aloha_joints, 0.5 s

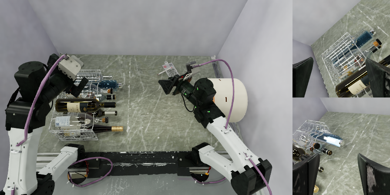R joints 23 51 45 4 -15 21, 288 -117 310, 79 62 -3, 56 -74 -37, 61. L joints -9 50 84 -52 11 34, 239 254 408, 90 -32 -30, -43 -77 -48, 87. Camera -189 1 931, 52 -4 -85, -1 -100 4
[-0.165, 0.877, 1.472, -0.905, 0.199, 0.585, 1.00, 0.405, 0.892, 0.777, 0.078, -0.261, 0.373, 0.70]

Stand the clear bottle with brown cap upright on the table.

[-0.196, 0.934, 1.514, -1.002, 0.157, 0.776, 1.00, 0.415, 1.089, 0.669, 0.402, -0.452, 0.450, 0.71]
